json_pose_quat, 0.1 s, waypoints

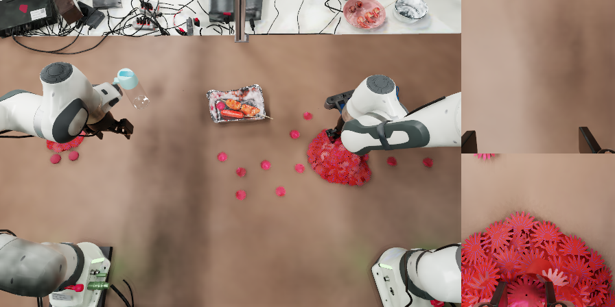R 452 -359 63, 0 0 -100, 31 -95 0, 35. L 399 417 182, 0 1 -100, 1 -100 -1, 87. Camera -2 4 1070, 36 3 -93, 2 -100 -2
{"right": {"position": [0.452, -0.359, 0.063], "rotation": [0.000, 0.987, 0.158, 0.000], "gripper": 0.035}, "left": {"position": [0.399, 0.417, 0.182], "rotation": [0.003, -1.000, -0.007, 0.000], "gripper": 0.087}}

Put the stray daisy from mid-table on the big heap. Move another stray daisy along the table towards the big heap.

{"right": {"rotation": [0.001, 0.988, 0.152, 0.000], "gripper": 0.006}, "left": {"position": [0.399, 0.416, 0.182], "rotation": [0.000, -1.000, -0.010, 0.001], "gripper": 0.088}}
